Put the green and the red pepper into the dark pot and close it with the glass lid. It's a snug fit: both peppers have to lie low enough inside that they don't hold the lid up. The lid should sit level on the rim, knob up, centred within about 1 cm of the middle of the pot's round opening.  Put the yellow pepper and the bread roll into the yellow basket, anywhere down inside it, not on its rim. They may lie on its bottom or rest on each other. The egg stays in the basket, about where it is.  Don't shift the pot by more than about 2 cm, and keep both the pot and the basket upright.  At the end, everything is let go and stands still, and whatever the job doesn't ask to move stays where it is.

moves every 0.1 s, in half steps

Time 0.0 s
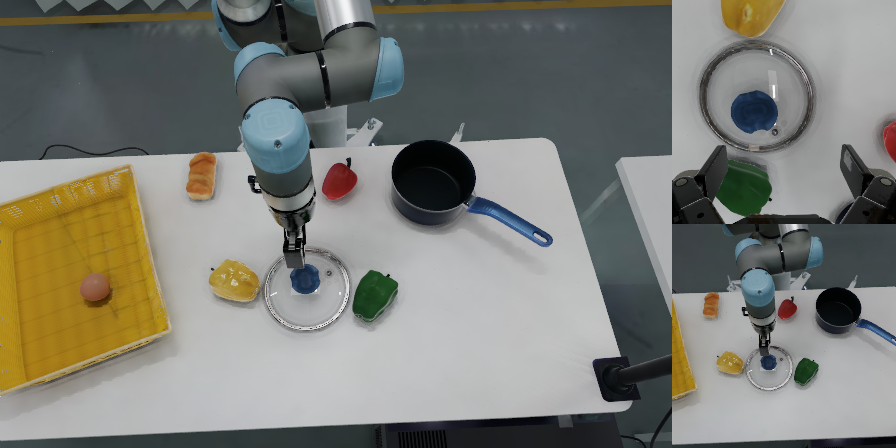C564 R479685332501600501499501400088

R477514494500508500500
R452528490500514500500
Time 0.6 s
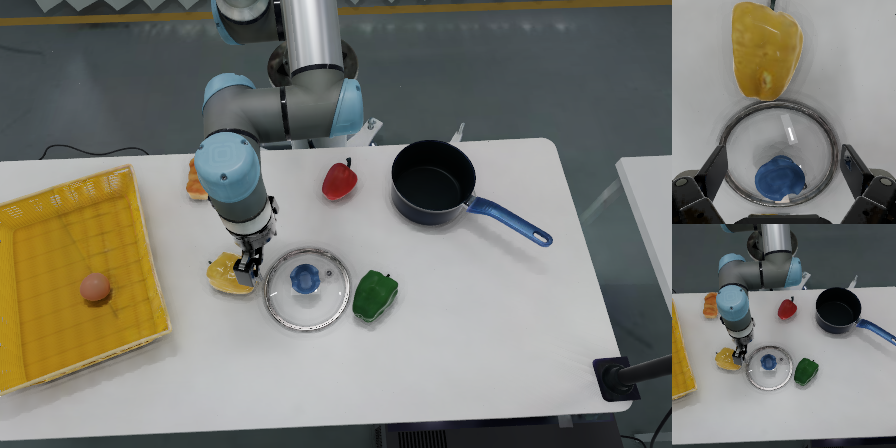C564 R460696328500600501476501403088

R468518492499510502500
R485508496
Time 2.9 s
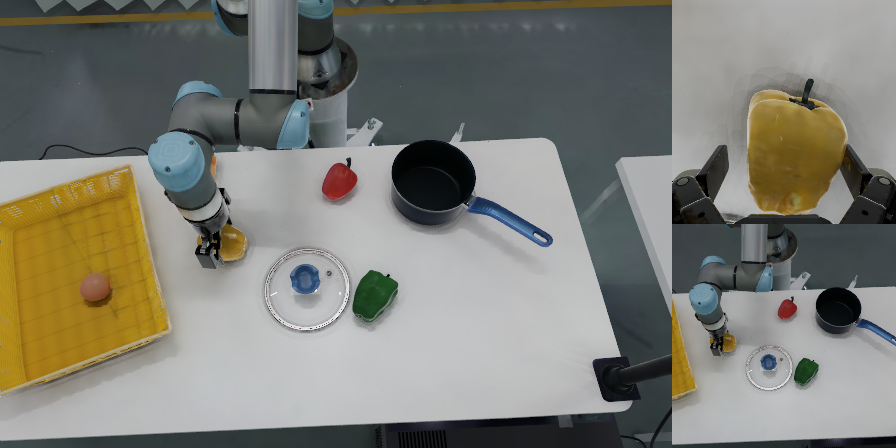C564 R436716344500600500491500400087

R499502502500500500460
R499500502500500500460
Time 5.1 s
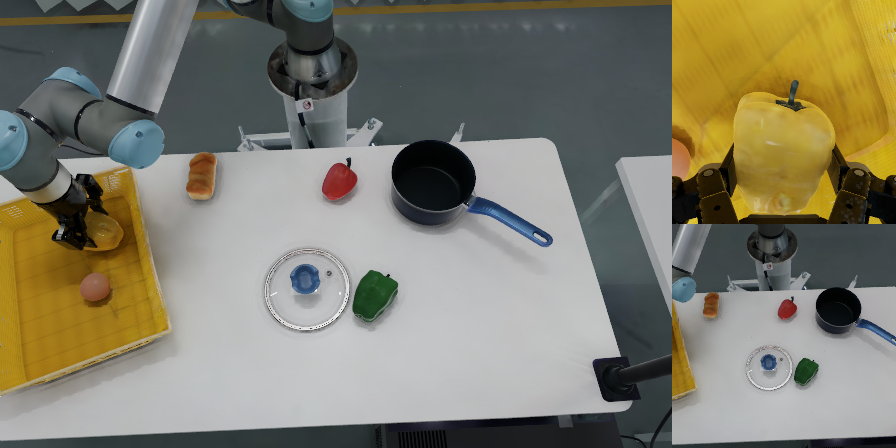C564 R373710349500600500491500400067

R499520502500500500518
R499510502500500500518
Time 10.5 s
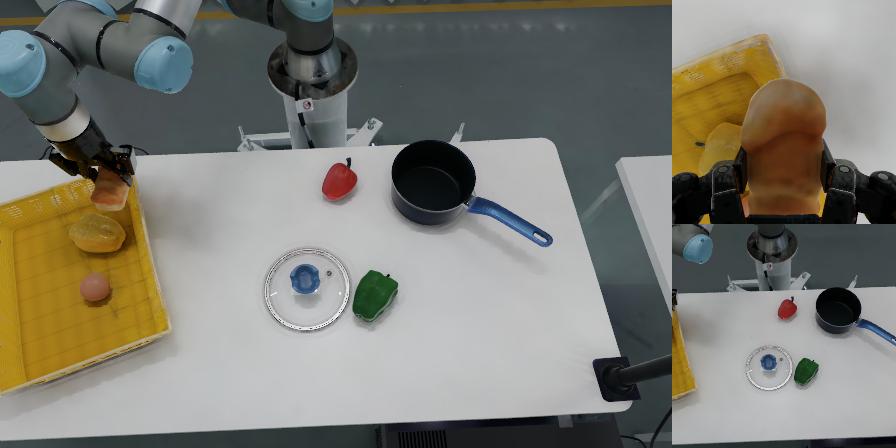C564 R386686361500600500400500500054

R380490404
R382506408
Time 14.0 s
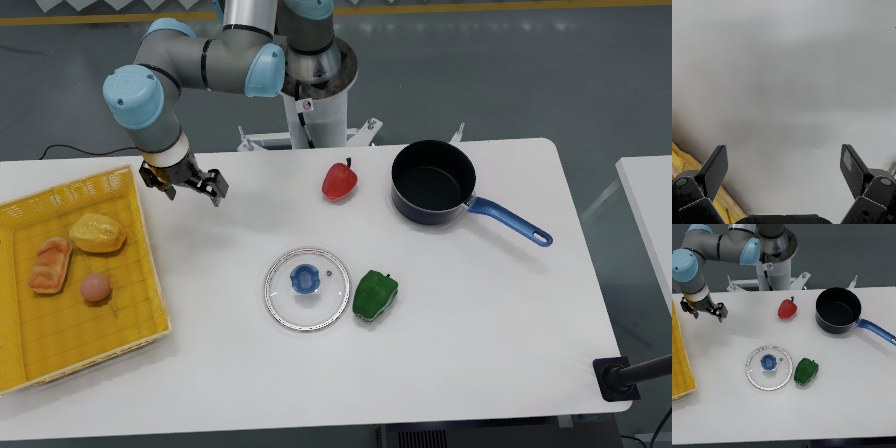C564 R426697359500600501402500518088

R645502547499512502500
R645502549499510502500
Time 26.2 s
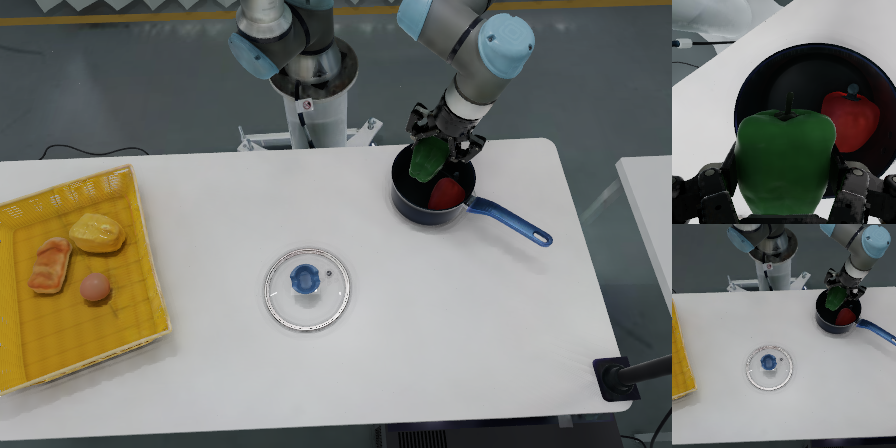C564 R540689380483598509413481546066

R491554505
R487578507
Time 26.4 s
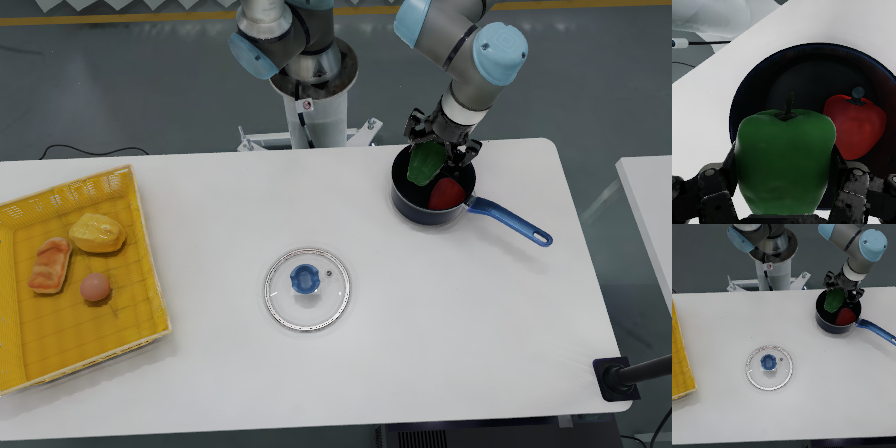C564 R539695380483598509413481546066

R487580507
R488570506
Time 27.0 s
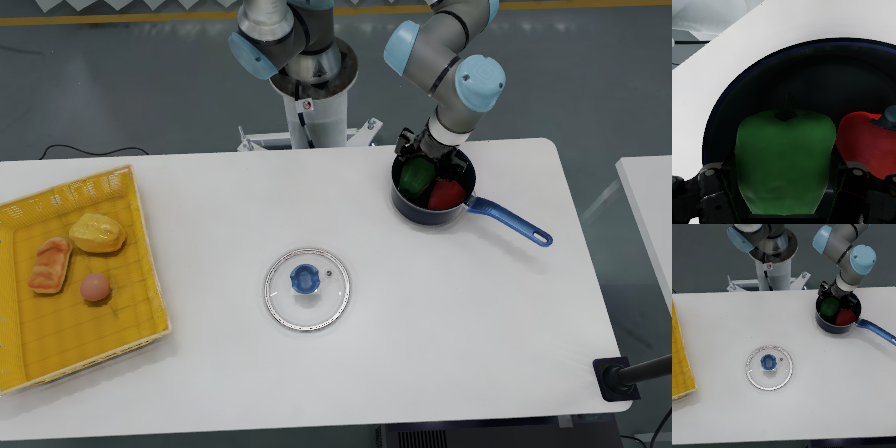C564 R537709381483598509413481546066

R497510500500500500508
R498502499500500500508
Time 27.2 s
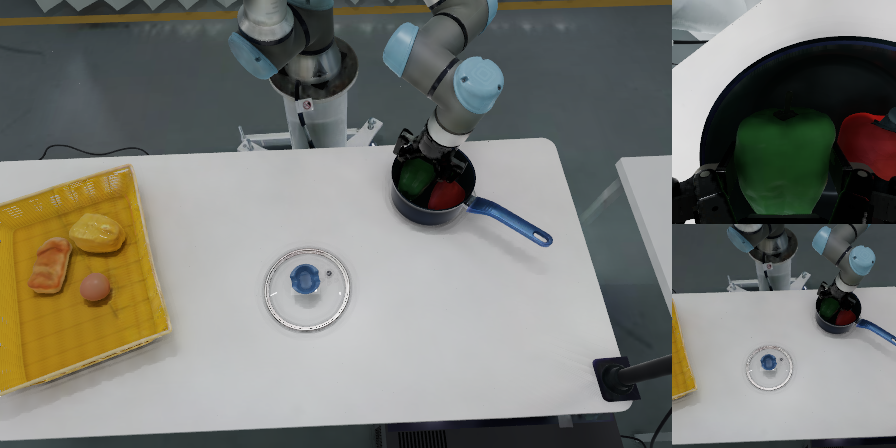C564 R537710381484598509413481546073

hold
hold
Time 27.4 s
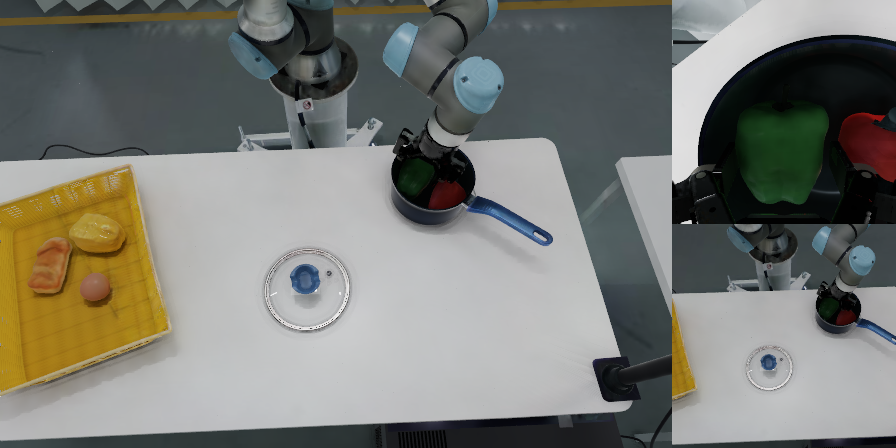C564 R537710381484598509413481546074

hold
hold
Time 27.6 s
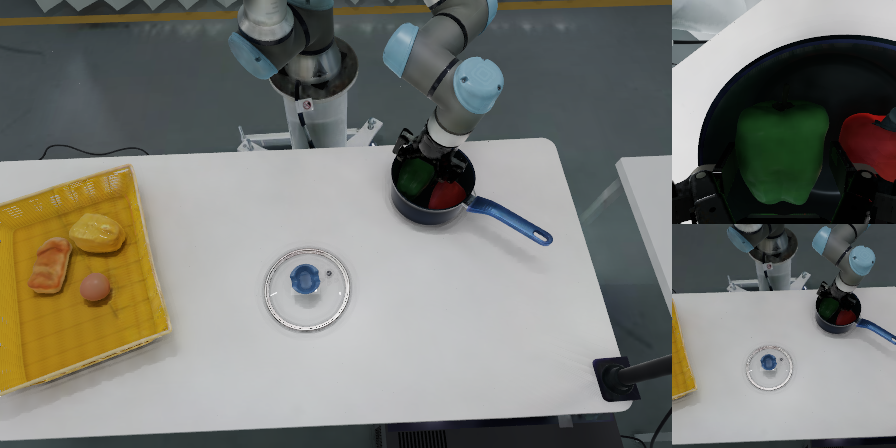C564 R537710381484598509413481546074

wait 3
R501486498
R504470498
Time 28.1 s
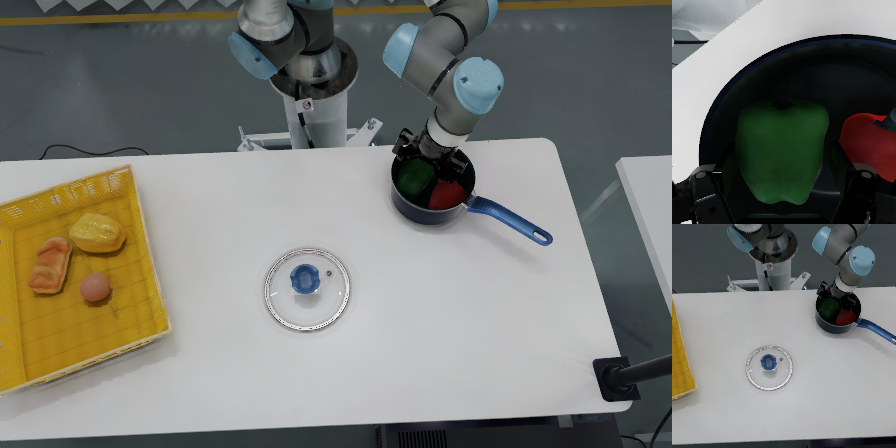C564 R537709381483598509413481546074

R505440497
R508424496
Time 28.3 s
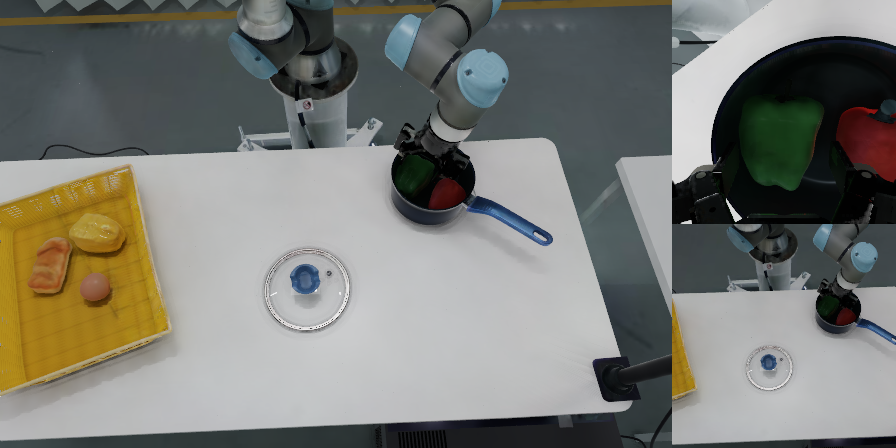C564 R537704381483598509413481546074

R500420484
R487428474
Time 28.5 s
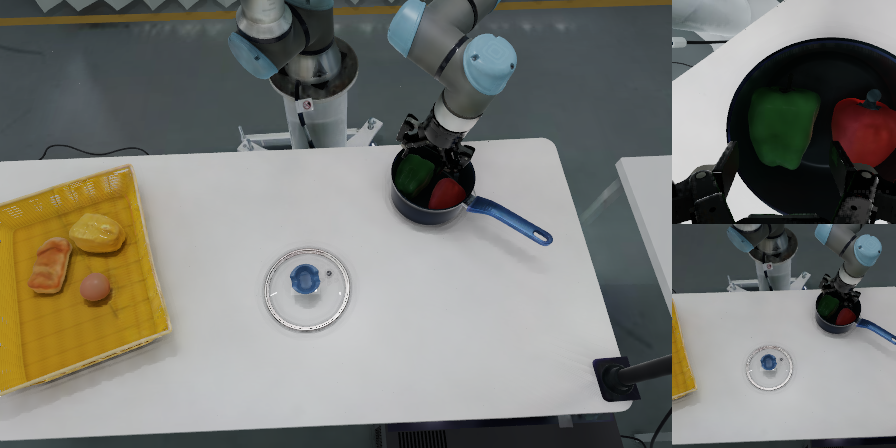C564 R537697380483598509413481546074

R451452443498500496500
R424470419497500495500
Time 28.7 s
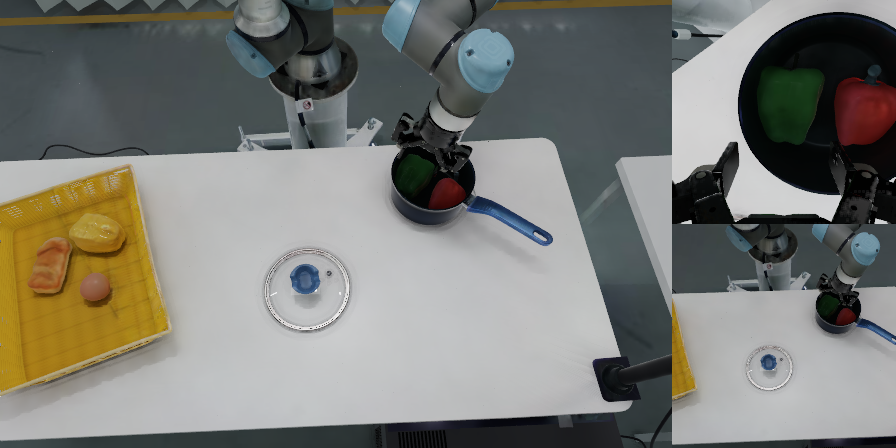C564 R532693374484598509413482546074

R404496400496500492508
R402510398496500492508
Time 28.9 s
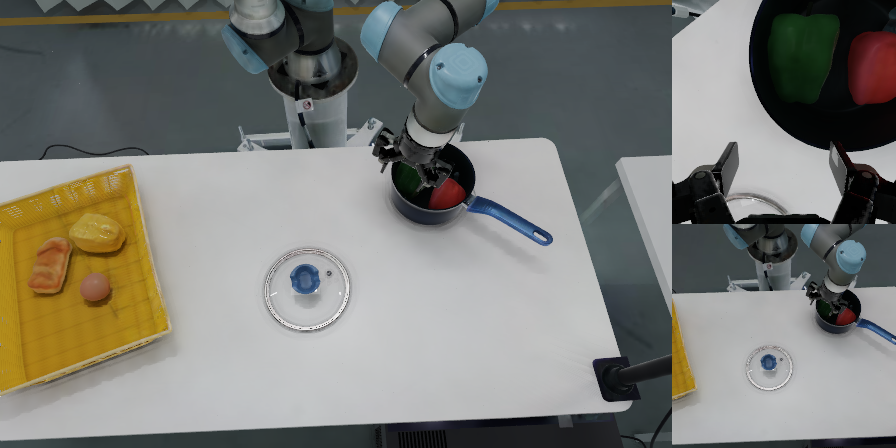C564 R523693365487599507413485546078

R399522399495500491510
R400526402495500491500
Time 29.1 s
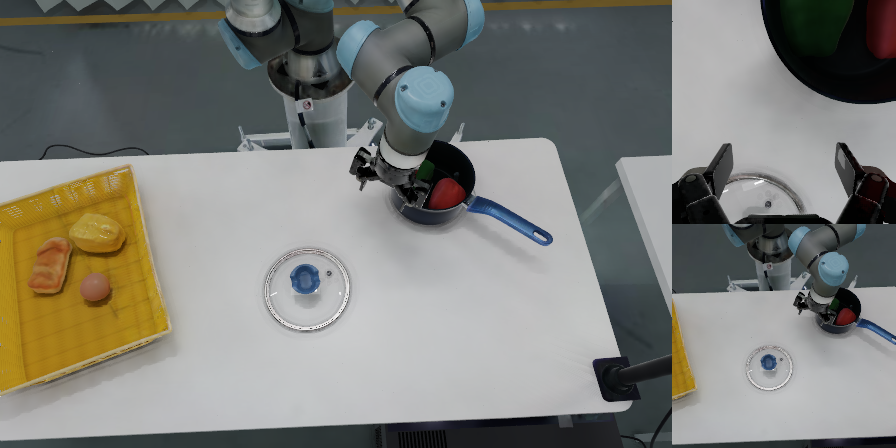C564 R514695356490599506412488546083

R400528402493500489500
R400530402493500489500
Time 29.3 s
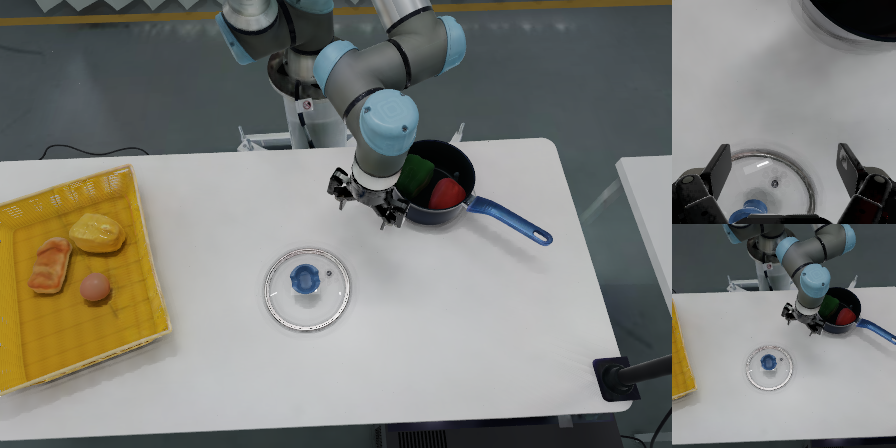C564 R504698347493600504412492547084

R399530399495500491500
R400530402496500492500
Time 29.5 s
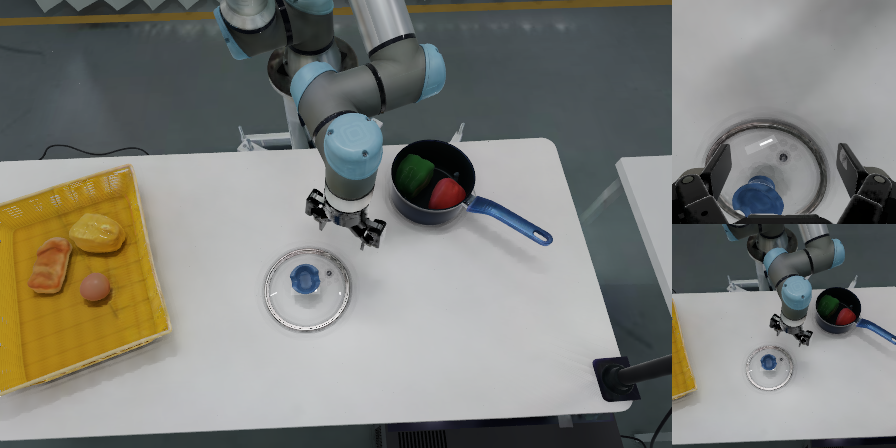C564 R497700340495600502412495547084

R407528408496500492500
R415526417496500492500
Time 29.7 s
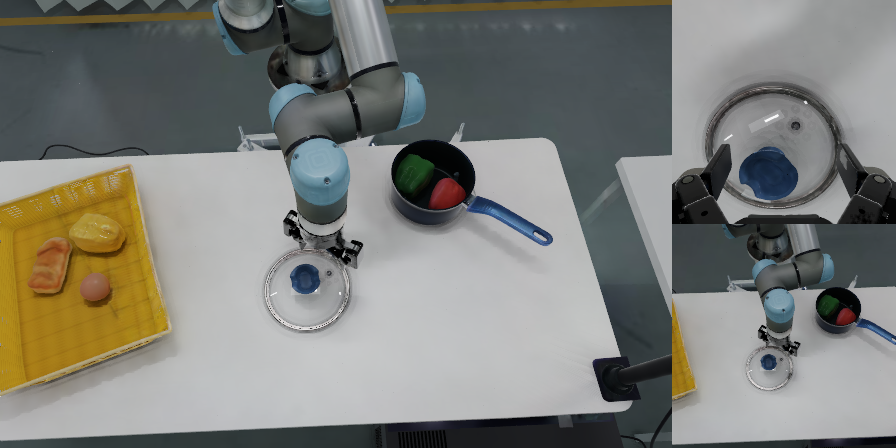C564 R486703329498600501412498547084

R438518437
R454512455
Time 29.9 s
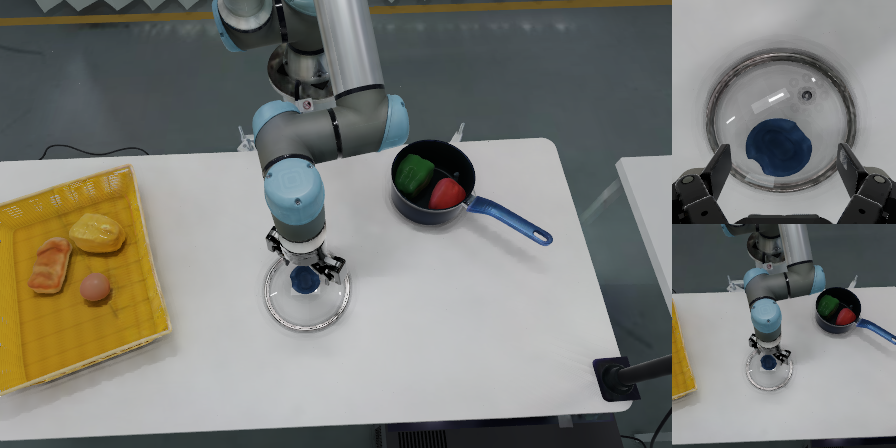C564 R481705324500600500412500547084

R481504479
R492502491
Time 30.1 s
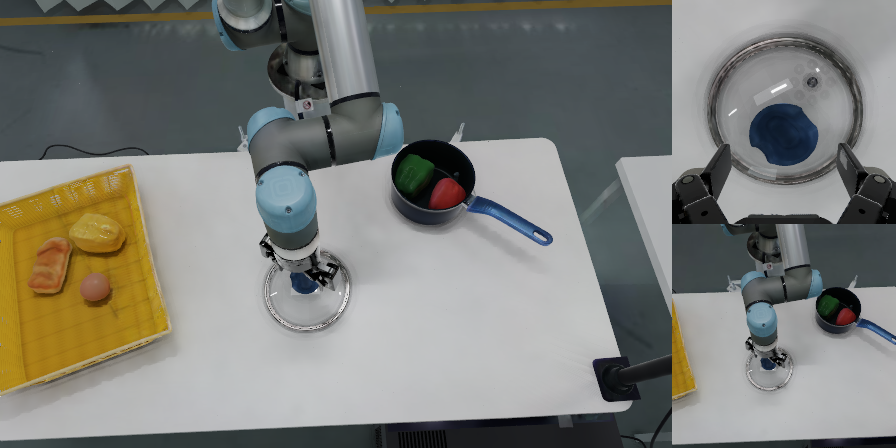C564 R479705322500600500412500547084

hold
hold
R502520501
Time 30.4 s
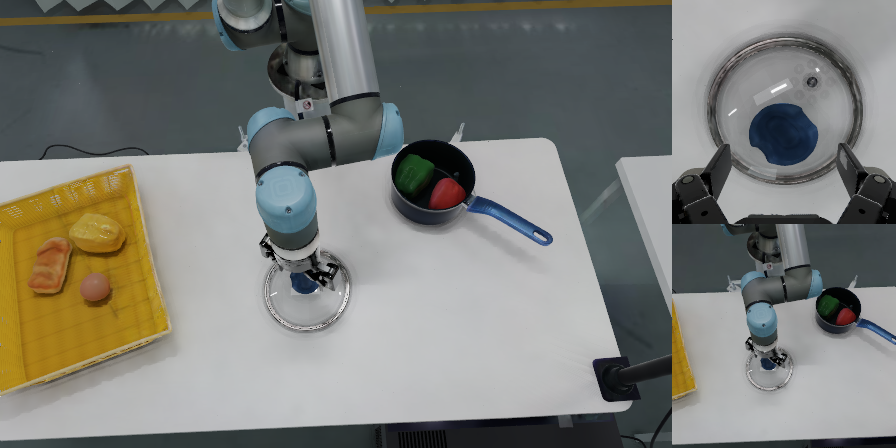C564 R479705322500600500412500547084

R502540501
R500548503
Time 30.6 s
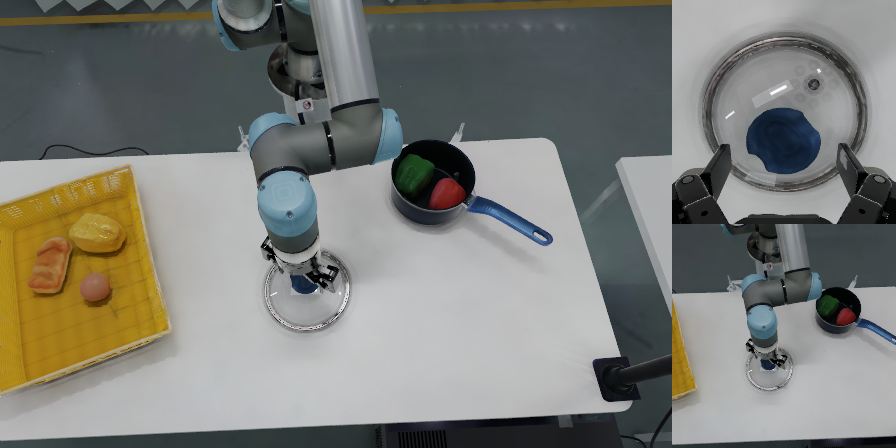C564 R479709322500600500412500547084

R502540501
R502522501500500500460
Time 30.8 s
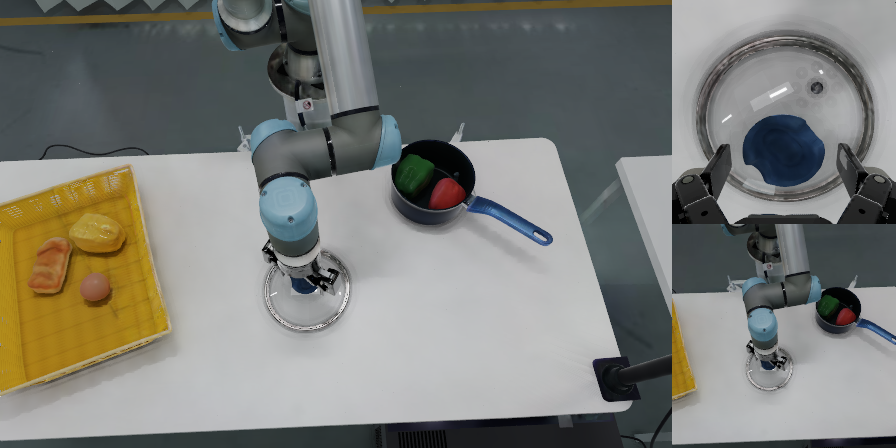C564 R479713322500600500412500547083

R502510501500500500460
R502502501500500500460
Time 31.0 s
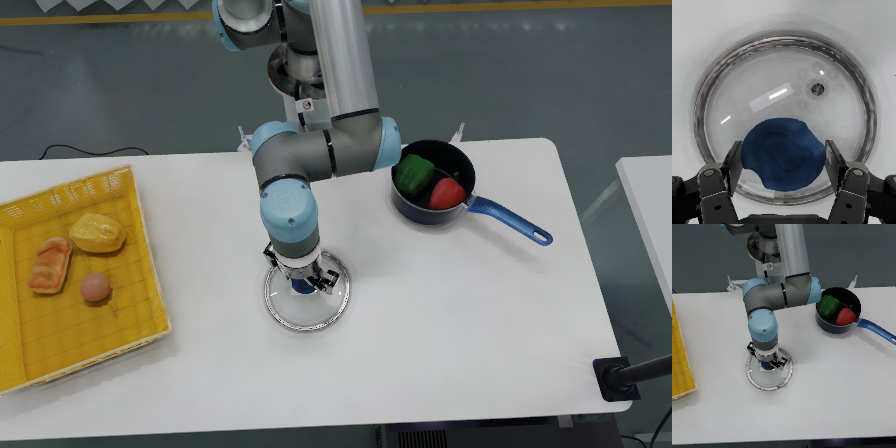C564 R479713322500600500412500547064

R502502501500500500460
R502502501500500500460
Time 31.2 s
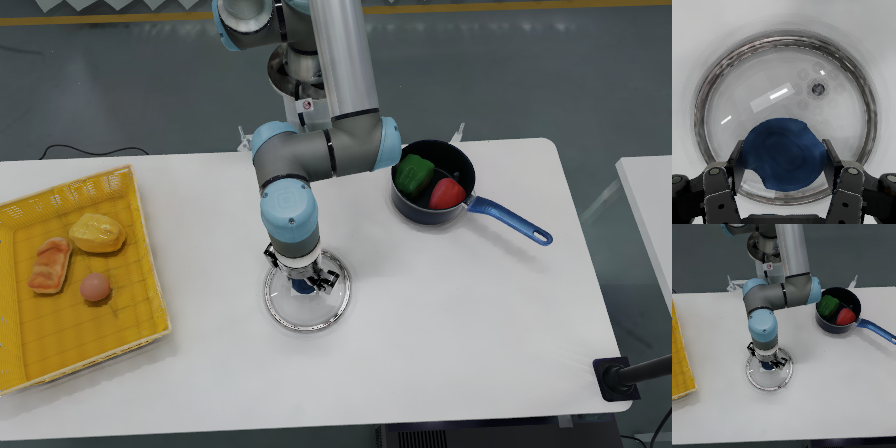C564 R479713322500600500412500547062

R500502500500500500460
R502478501500500500460
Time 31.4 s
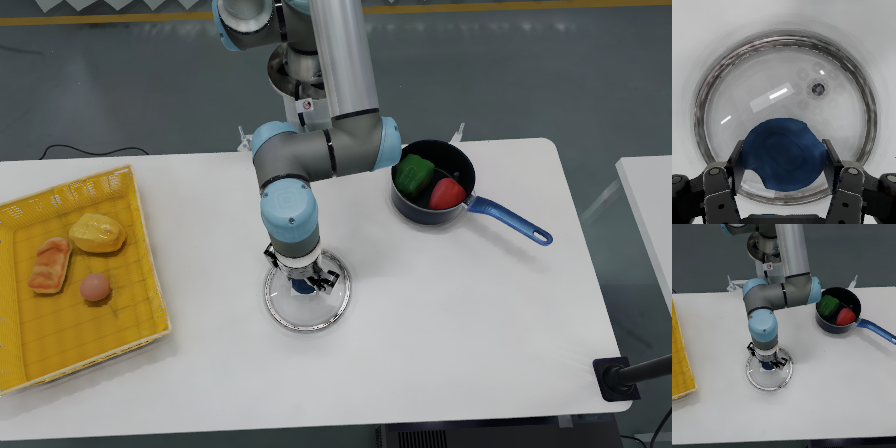C564 R479713322500600500412500547062

R502456501
R520414516
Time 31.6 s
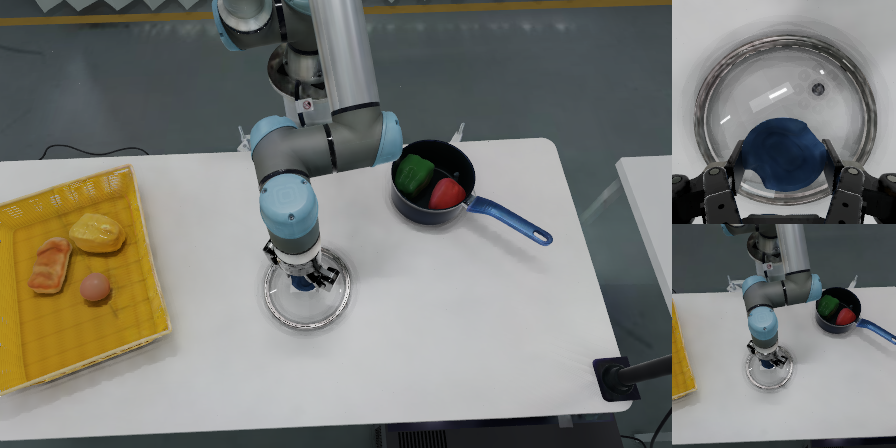C564 R479709323500600501412500547062

R537392530
R567394554
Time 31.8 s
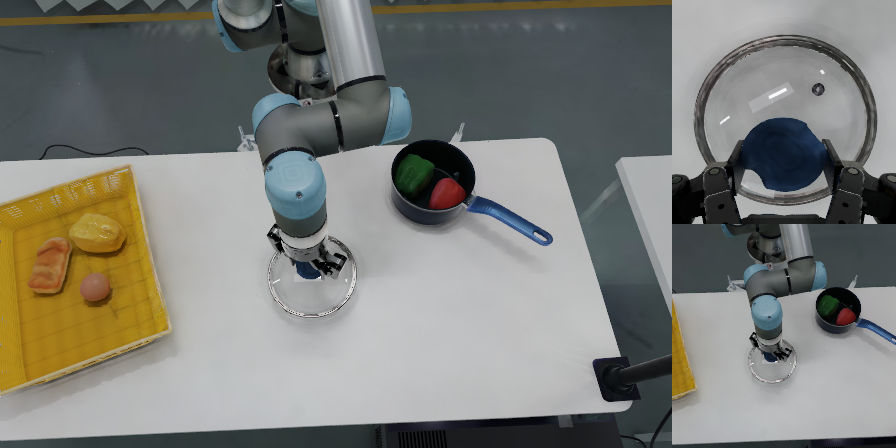C564 R483699326500600501412500547062

R584412568
R600438583
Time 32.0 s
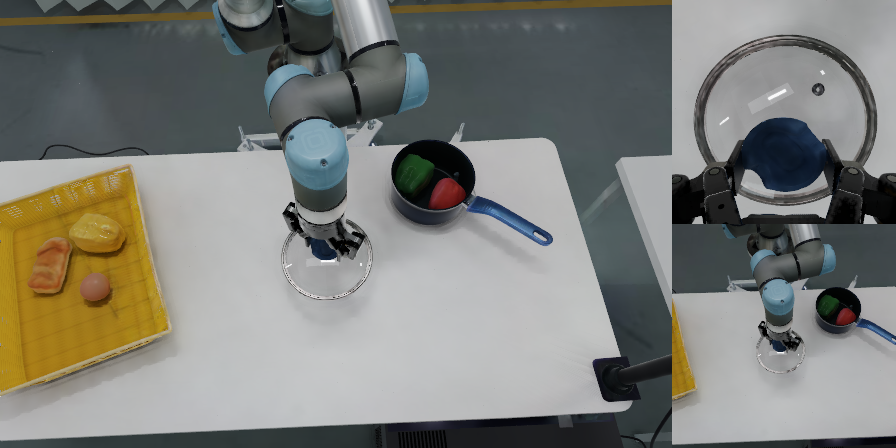C564 R492692333500600500412500547062

R604450588
R607468591
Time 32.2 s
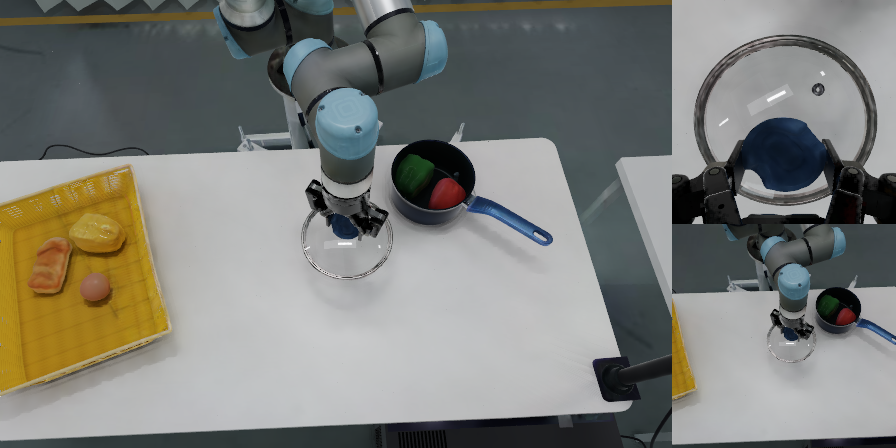C564 R501688341500600500412500547062

R608474592
R608482592
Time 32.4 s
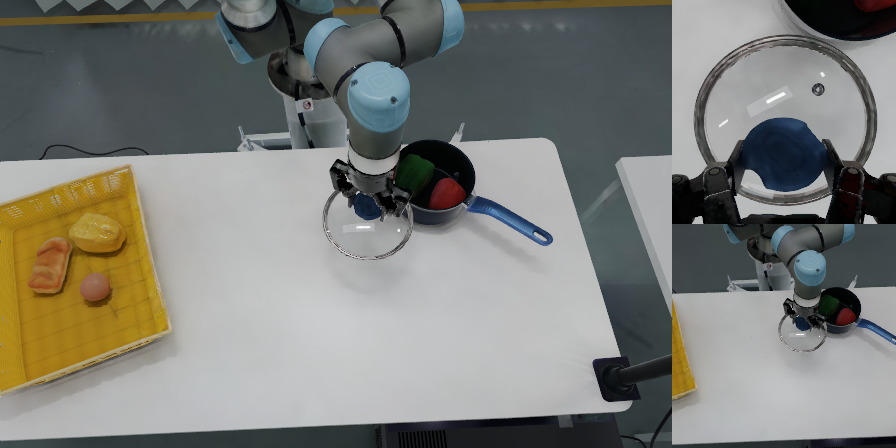C564 R509686347500600500412500547062

R610482593
R608486592
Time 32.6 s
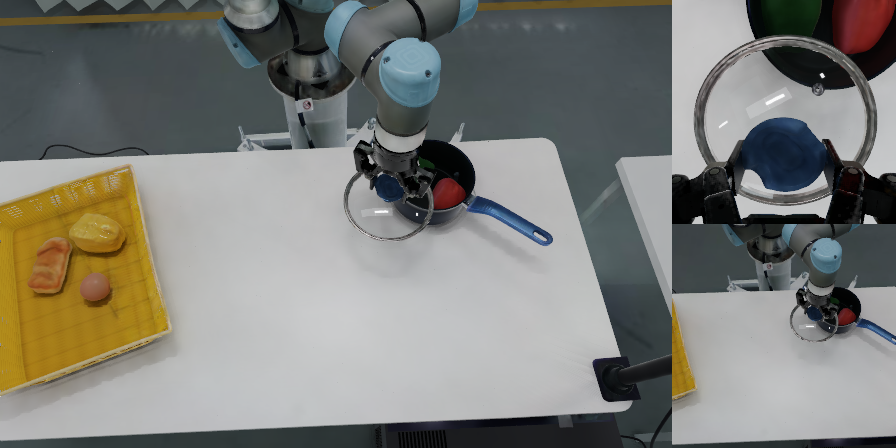C564 R519685356500600500412500547062

R610488593
R601496586
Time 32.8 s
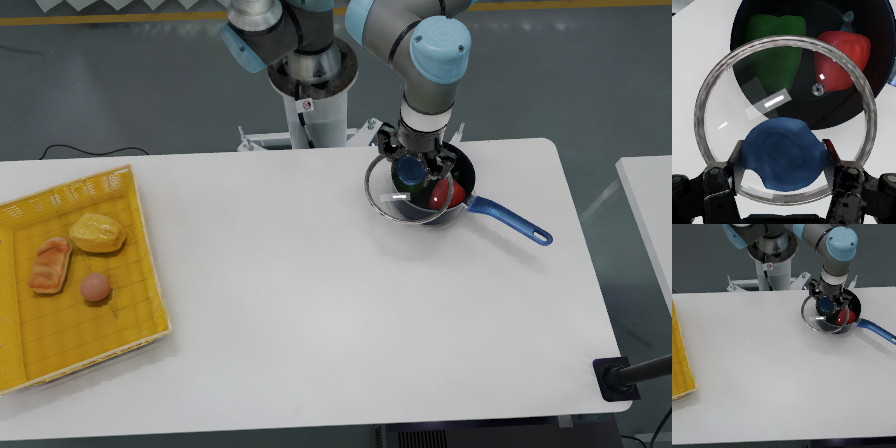C564 R532684366500600500412500547062

R594500578
R566510555
